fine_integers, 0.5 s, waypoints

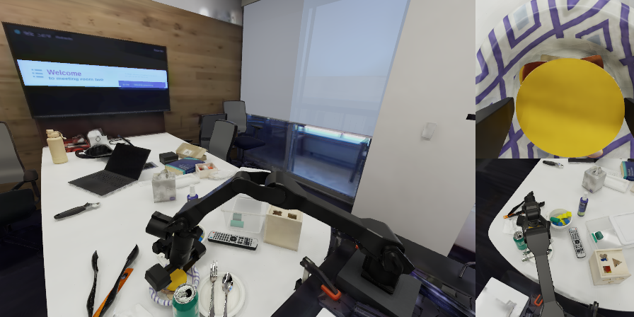R 429 331 44, 17 15 -97, 26 -96 -10, 75. Camera -33 505 612, 70 -63 -34, -66 -75 4
42899,33104,4384,-29742,-3831,-2855,7498

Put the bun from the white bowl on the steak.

42849,33095,7619,-29667,-3822,-2929,7526
